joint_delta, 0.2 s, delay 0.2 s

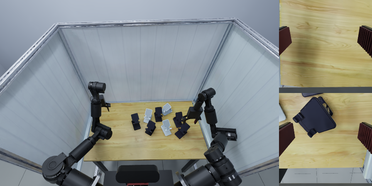R joints -67 50 121 -110 60 143 29, 434 -440 178, -2 -2 -100, -1 -100 2, 86. L joints 5 102 -117 -71 24 140 -20, 539 309 230, 7 -1 -100, 17 -99 2, 86. Camera -126 -11 1244, 65 0 -76, -2 -100 -1

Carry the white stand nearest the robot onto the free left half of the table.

L565498547605294494384500
